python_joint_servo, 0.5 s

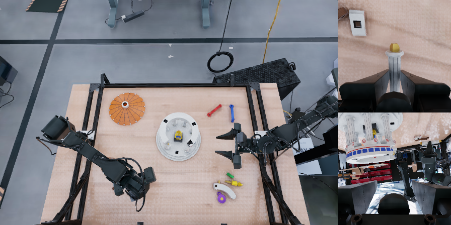R joints 29 40 22 -4 34 22, -43 -183 209, 12 94 -32, -98 17 14, 60. L joints -32 101 65 -41 -2 39, -188 154 75, -8 -22 -97, 34 -92 18, 18. Camera -265 1 1040, 41 3 -91, 1 -100 -2
right.servo_j([0.502, 0.699, 0.383, -0.073, 0.595, 0.378])
right.gripper.move(0.060)
left.servo_j([-0.567, 1.758, 1.140, -0.713, -0.043, 0.687])
left.gripper.move(0.018)

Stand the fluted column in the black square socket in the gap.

right.servo_j([0.598, 0.977, 0.590, -0.237, 0.696, 0.568])
right.gripper.move(0.049)
left.servo_j([-0.509, 1.700, 1.069, -0.580, 0.033, 0.692])
left.gripper.move(0.000)
